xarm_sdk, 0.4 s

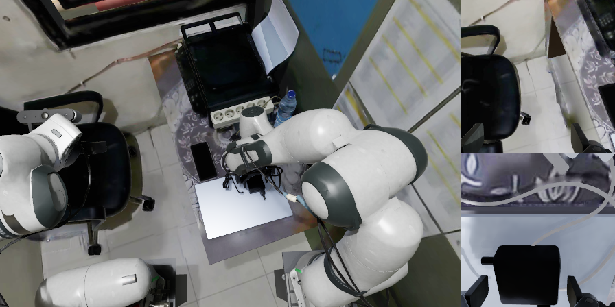R 327 -125 41, -37 -7 -93, 20 -98 -1, 84. L 353 362 400, 48 0 -88, 0 -100 0, 89. Camera 12 -12 1135, 38 -2 -93, -6 -100 0
right.set_servo_cartesian([327.3, -125.5, 41.0, -179.4, 21.9, 11.8])
right.set_gripper_position(797)
left.set_servo_cartesian([352.9, 362.1, 399.9, -179.8, -28.6, 0.2])
left.set_gripper_position(850)

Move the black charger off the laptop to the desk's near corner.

right.set_servo_cartesian([322.8, -126.1, 31.2, -180.2, 20.5, 10.5])
right.set_gripper_position(803)
